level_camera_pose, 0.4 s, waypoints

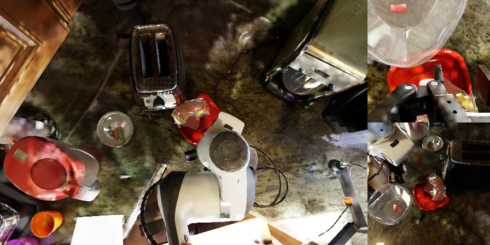R 70 832 34, -2 100 4, -96 -1 -29, 39. Camera 996, 0 99 14, 100 0 0
R517708259498600504404499471039

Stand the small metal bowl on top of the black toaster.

R471712276500600500404500473038
